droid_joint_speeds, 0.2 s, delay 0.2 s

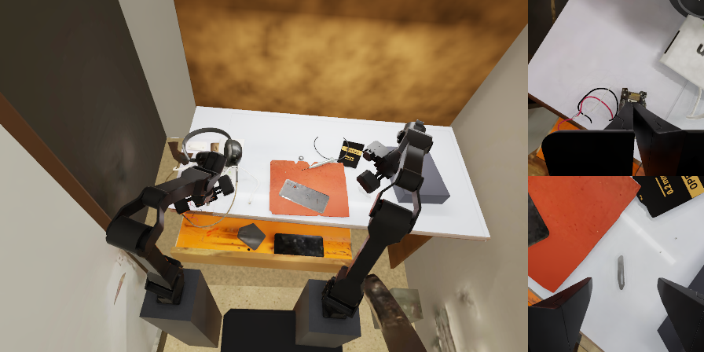R joints -24 112 93 -64 -14 -65, 380 -353 94, 21 17 -96, 67 -74 1, 61. L joints -16 89 45 -30 -16 -45, 300 190 17, 34 19 -92, 51 -86 1, 0. Camera -196 -23 917, 56 2 -83, 8 -100 3

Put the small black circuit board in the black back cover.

[0.00, 0.00, 0.00, 0.00, 0.00, 0.00, 0.30, 0.00, 0.16, 0.16, 0.00, 0.00, 0.00, 1.00]
